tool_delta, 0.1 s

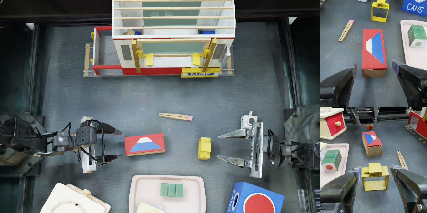R 175 875 119, -98 15 11, 11 -1 99, 45. L -116 897 131, 90 44 8, 13 -9 -99, 59. Camera 976, 0 96 26, 100 0 0

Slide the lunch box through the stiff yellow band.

R500500500500500500499 L481497496502500506501
